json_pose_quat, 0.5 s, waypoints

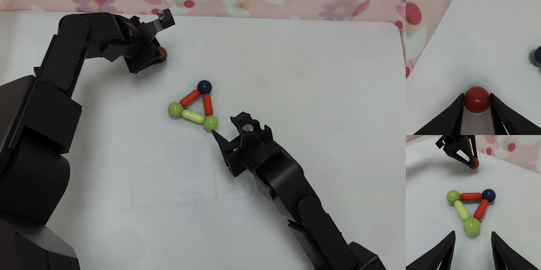R 382 -13 77, 72 44 -54, 53 -85 1, 45. L 577 115 36, 18 -54 -82, -95 -32 1, 33. Camera 201 100 790, 23 -9 -97, -8 -99 7
{"right": {"position": [0.382, -0.013, 0.077], "rotation": [0.129, -0.843, -0.243, -0.463], "gripper": 0.045}, "left": {"position": [0.577, 0.115, 0.036], "rotation": [0.178, 0.777, -0.554, 0.240], "gripper": 0.033}}

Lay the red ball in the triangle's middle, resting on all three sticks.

{"right": {"gripper": 0.046}, "left": {"position": [0.554, 0.100, 0.064], "rotation": [0.217, 0.662, -0.687, 0.208], "gripper": 0.023}}
